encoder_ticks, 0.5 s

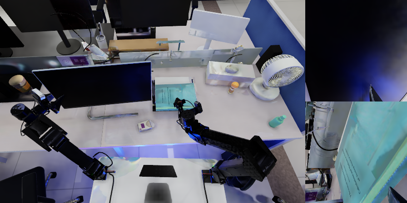R joints 41 78 32 24 29 84, 343 -115 150, 91 17 -37, -29 -36 -89, 87. L joints 58 110 63 47 92 0, 354 538 220, 83 -56 -3, -56 -83 1, 46. Camera -129 20 957, 52 2 -85, 3 -100 -1
2510,2936,2410,2318,2380,3000,87,2703,3296,2768,2584,3100,2044,46

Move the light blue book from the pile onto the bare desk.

2606,3007,2316,2545,2540,3136,88,2699,3301,2763,2578,3103,2042,1
